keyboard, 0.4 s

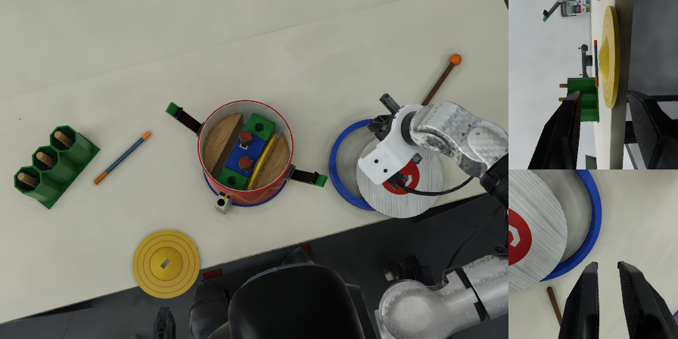R 194 807 246, -30 91 28, -70 -41 58, 14. L -147 920 -42, -5 5 100, 0 100 -5, 34. Camera 932, 0 98 22, 100 0 0

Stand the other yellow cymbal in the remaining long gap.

R> x1 L> d3 f3 w21 x1
